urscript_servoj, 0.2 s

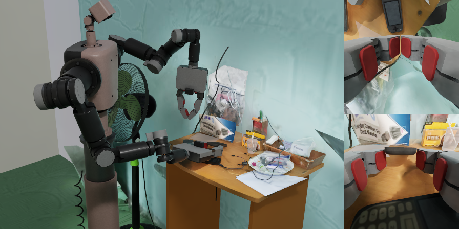R joints -79 106 -119 73 54 -33 114, 537 86 24, 46 85 -24, 88 -48 -3, 53. L joints -162 -111 134 -57 -44 122 40, 406 209 121, -7 4 -100, -98 18 8, 10. Camera 530 -1713 842, -10 93 -34, 99 11 0
servoj([-1.3829, 1.8483, -2.0772, 1.2815, 0.9503, -0.5820, 1.9913]) # right
rq_move(128) # right
servoj([-2.8201, -1.9363, 2.3471, -0.9883, -0.7736, 2.1285, 0.7022]) # left
rq_move(232) # left

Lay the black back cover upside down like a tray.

servoj([-1.3703, 1.8448, -2.0706, 1.2489, 0.9932, -0.5736, 1.9499]) # right
rq_move(112) # right
